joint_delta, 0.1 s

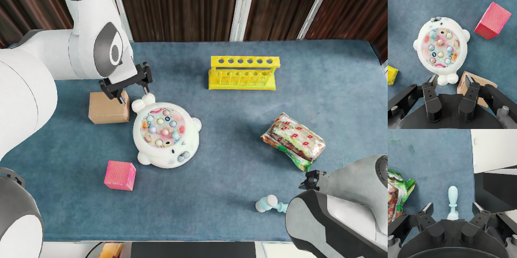R joints 5 -18 -20 -170 0 153 40, 315 -305 105, 2 10 -99, -99 17 0, 85. L joints -6 24 -1 -105 -7 124 107, 616 151 154, -10 -10 -99, -43 90 -5, 61. Camera 193 -28 862, 41 1 -91, 1 -100 -1

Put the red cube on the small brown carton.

R489434523505487430529501 L514528503531516502543501
